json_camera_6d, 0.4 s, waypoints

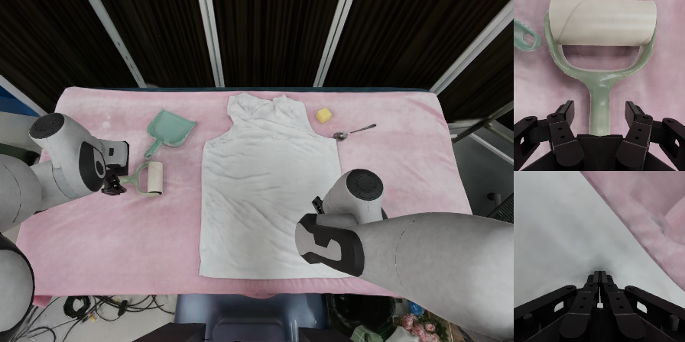R 208 144 829, 1 36 93, 72 64 -26, 1. L -420 26 860, 1 36 93, 12 93 -36, 60. Camera 851, 0 -36 -93
{"right": {"position": [0.208, 0.144, 0.829], "rotation": [0.692, -0.675, 0.257, 0.722, 0.641, -0.259], "gripper": 0.001}, "left": {"position": [-0.420, 0.026, 0.860], "rotation": [0.993, -0.115, 0.037, 0.121, 0.925, -0.360], "gripper": 0.060}}

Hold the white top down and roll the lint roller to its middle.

{"right": {"position": [0.206, 0.145, 0.838], "rotation": [0.691, -0.674, 0.262, 0.723, 0.641, -0.259], "gripper": 0.000}, "left": {"position": [-0.420, 0.027, 0.862], "rotation": [0.994, -0.104, 0.035, 0.110, 0.925, -0.363], "gripper": 0.056}}
